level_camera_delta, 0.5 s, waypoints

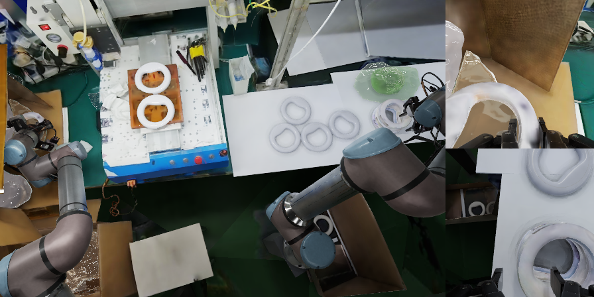R 741 1112 433, -1 100 -1, -21 0 98, 60. L -772 1178 453, -22 74 63, 94 -2 35, 27. Camera 1220, 0 96 28, 100 0 0

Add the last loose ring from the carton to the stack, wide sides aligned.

R501496501500500500499 L504487500502500501473
